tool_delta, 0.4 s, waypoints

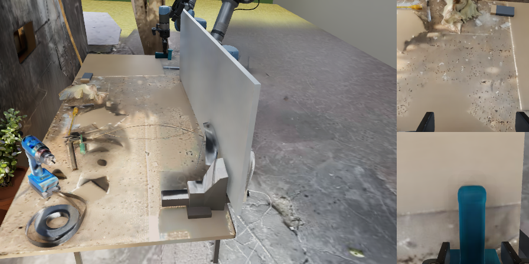R -207 755 2339, 0 100 1, -13 -1 99, 59. L -121 391 1777, -45 89 -9, -22 -1 98, 87. Camera 804, 3 53 85, 100 -6 0

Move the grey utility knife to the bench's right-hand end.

R495474452501500501499 L500500500
